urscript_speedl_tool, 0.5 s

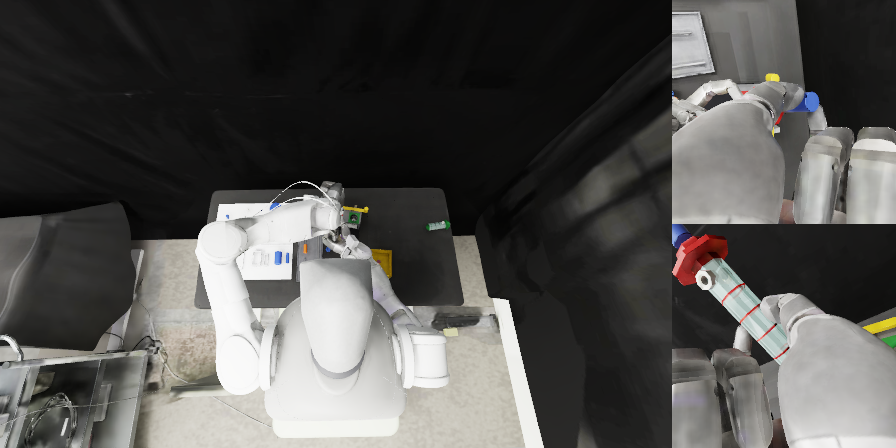R -21 1074 474, -11 -36 93, 98 -20 4, 21, tips -39 -81 196, -38 -109 196, -19 -77 100, 0 -79 94, 19 -84 81. L -46 958 502, -49 67 56, 74 -2 67, 12, tips -38 88 192, -38 107 194, -17 76 101, 2 78 95, 22 81 85. Camera 1268, -1 93 37, 100 1 0

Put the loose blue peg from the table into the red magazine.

speedl(in_tool([0.000, 0.000, 0.000, 0.00, 0.00, 0.00]), a=5) # right
rq_move(255) # right
set_thumb([0.000, 0.000, 0.000]) # right
set_index([0.000, 0.000, 0.000]) # right
set_middle([0.000, 0.000, 0.000]) # right
set_ring([0.000, 0.000, 0.000]) # right
set_little([0.000, 0.000, 0.000]) # right
speedl(in_tool([-0.026, -0.001, 0.011, -0.01, 0.01, -0.01]), a=5) # left
rq_move(255) # left
set_thumb([0.000, 0.000, 0.000]) # left
set_index([0.000, 0.000, 0.000]) # left
set_middle([0.000, 0.000, 0.000]) # left
set_ring([0.000, 0.000, 0.000]) # left
set_little([0.000, 0.000, 0.000]) # left
